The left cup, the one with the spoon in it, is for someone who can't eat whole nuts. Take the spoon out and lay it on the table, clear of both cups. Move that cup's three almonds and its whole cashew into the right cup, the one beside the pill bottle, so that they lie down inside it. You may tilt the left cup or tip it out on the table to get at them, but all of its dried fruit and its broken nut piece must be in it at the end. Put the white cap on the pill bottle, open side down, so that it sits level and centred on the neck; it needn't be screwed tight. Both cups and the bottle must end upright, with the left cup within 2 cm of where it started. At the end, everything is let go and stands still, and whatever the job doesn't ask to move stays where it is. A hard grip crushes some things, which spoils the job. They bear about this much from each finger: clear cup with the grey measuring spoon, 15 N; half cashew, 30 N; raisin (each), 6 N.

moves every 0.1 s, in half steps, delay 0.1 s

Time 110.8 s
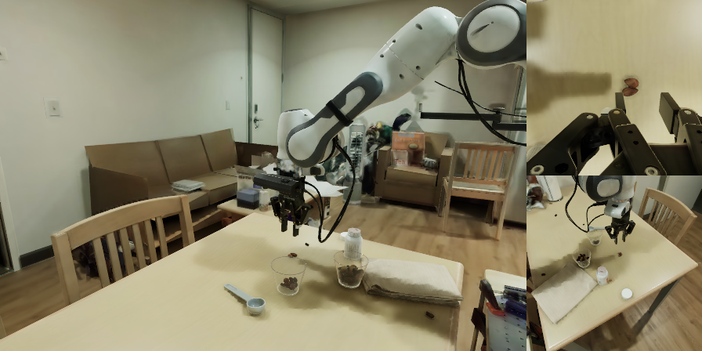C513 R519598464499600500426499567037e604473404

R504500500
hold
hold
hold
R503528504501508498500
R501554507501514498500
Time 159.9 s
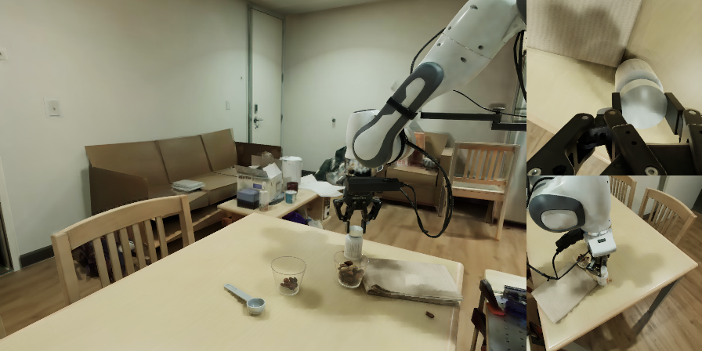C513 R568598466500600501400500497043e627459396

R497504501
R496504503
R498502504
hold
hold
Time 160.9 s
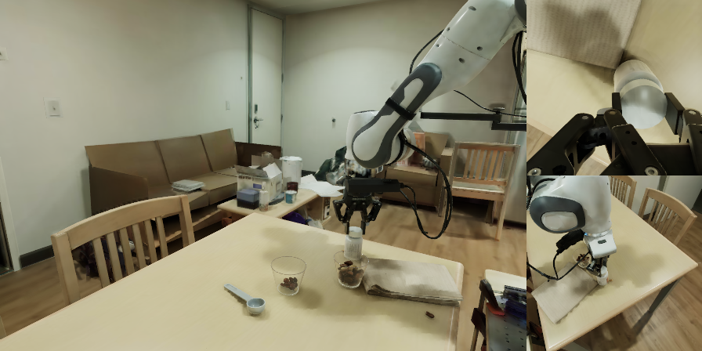C513 R567599466500600500400500497043e626459396

hold
hold
hold
hold
R500498500500500500527
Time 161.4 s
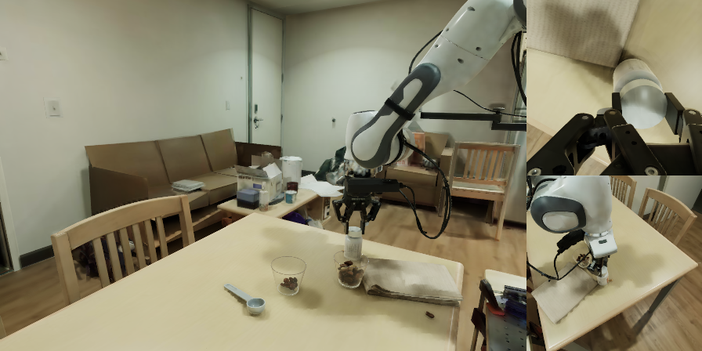C513 R567599466500600500400500496043e626459396

R501498498500500500527
R503498499500500500527
R503498499500500500520
R503498499500500500511
hold
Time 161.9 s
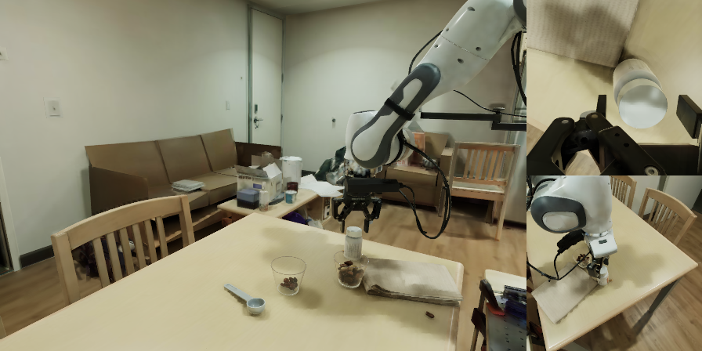C513 R567599466500600500400500496069e626459396

hold
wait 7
R501476498
R501456498
R500422509
R502394519
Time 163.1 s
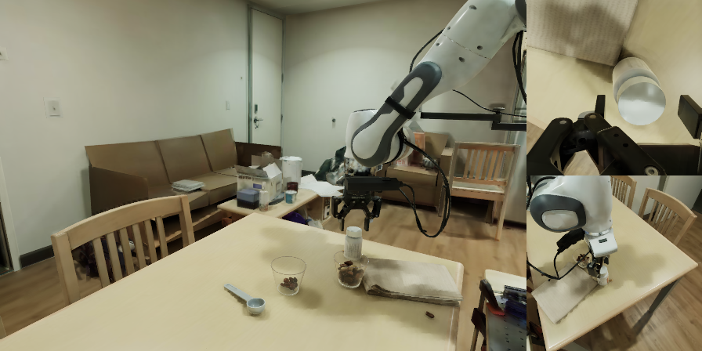C513 R567597467499600500400499497070e627459395

R504388545
R506394564
R508420564
R506444559
R505472538499500493500
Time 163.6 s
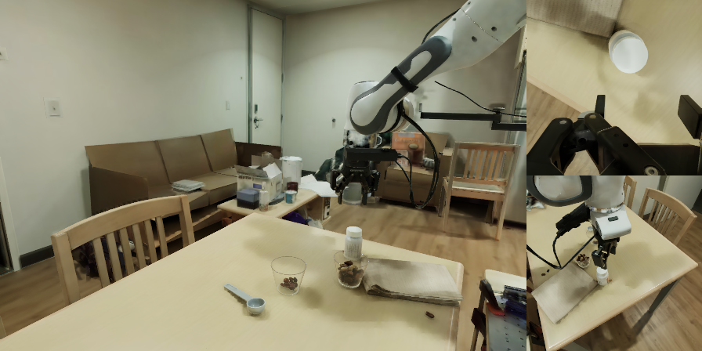C513 R566579475497600500400497497070e633456393

R503490521499500493500
R501502512499500493500
R501508507501498494500
R501508507501498494500
R501506507501498494500
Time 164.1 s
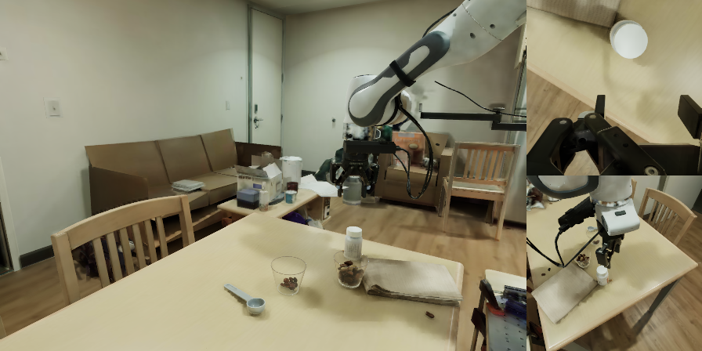C513 R567575478497600500400497497070e633457393

R501506507501498494500
R501504507501500494500
R501504507501500494500
R501504507501500494500
R501506507501500494500
R501506507501500494500
R501506507
R500504504
R500502504
hold
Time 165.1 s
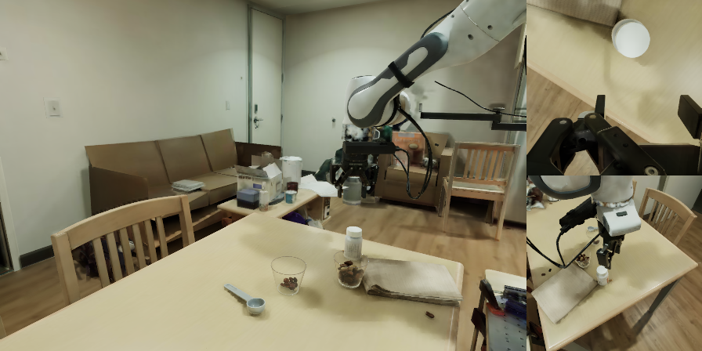C513 R567576478499600500400499496070e633457394

hold
hold
hold
hold
hold
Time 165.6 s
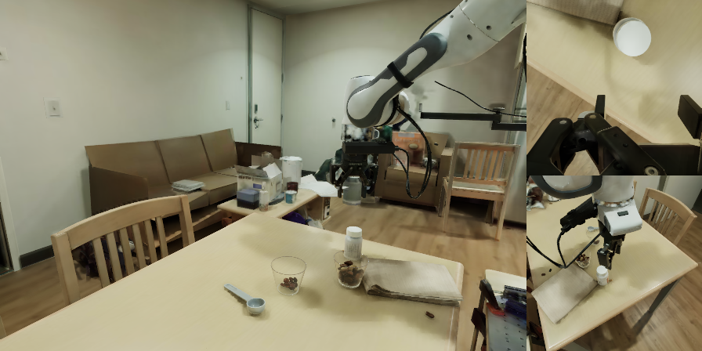C513 R567576479500600500400500497070e632457394

hold
hold
hold
hold
hold
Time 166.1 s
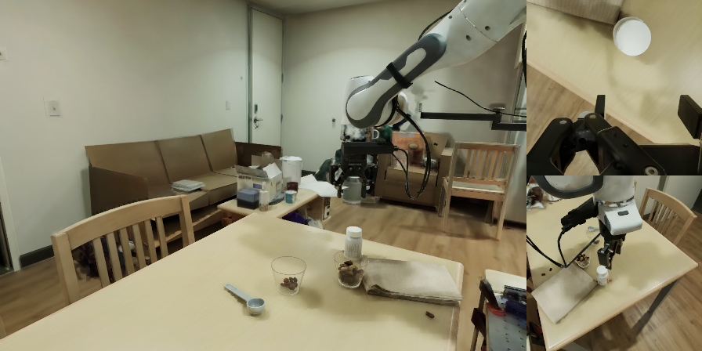C513 R567576479500600500400500497070e632457394

hold
hold
hold
hold
hold
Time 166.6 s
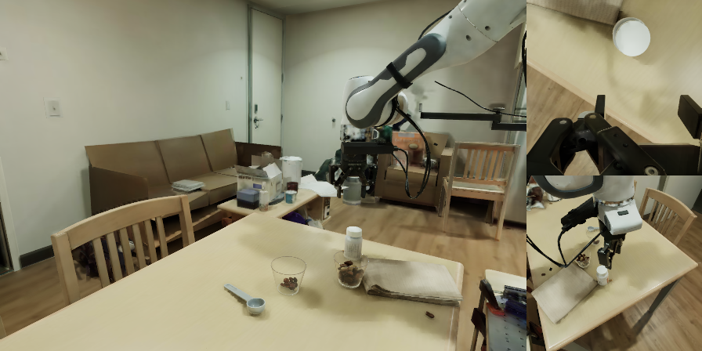C513 R567576479500600500400500497070e632457394

hold
hold
hold
hold
hold
